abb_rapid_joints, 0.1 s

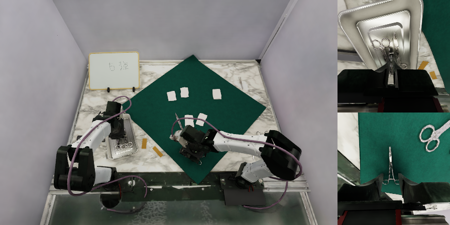R joints 58 83 41 -30 -2 -4, 129 -91 18, 13 27 -95, 89 -46 -1, 50. L joints -7 75 39 -35 -4 -11, 227 285 33, 31 4 -95, 10 -99 -1, 12. Camera -154 41 950, 49 -1 -87, -2 -100 0
T_ROB_R: MoveAbsJ [58.3,83.1,40.8,-30.2,-1.8,-4.1], vmax, fine, tool0;
T_ROB_R: g_MoveTo 50.0;
T_ROB_L: MoveAbsJ [-6.8,74.7,38.7,-35.4,-3.8,-11.4], vmax, fine, tool0;
T_ROB_L: g_MoveTo 11.7;

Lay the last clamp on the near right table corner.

T_ROB_R: MoveAbsJ [58.7,83.9,39.9,-26.9,-1.4,-3.8], vmax, fine, tool0;
T_ROB_R: g_MoveTo 51.2;
T_ROB_L: MoveAbsJ [-6.8,74.3,38.9,-35.4,-4.3,-11.7], vmax, fine, tool0;
T_ROB_L: g_MoveTo 0.0;
